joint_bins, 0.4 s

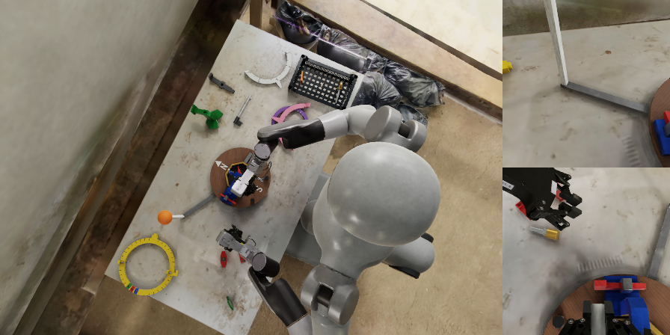R joints 14 19 -42 -100 -11 40 53, 326 77 115, 9 70 -71, 99 -15 -2, 13. L joints 32 42 16 -120 -43 26 26, 315 241 79, 69 -9 -72, -13 -99 0, 15. Camera 256 127 1434, 6 -12 -99, -91 -42 0

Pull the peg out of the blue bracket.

131 122 125 132 126 130 126 0 128 128 128 128 128 128 128 56
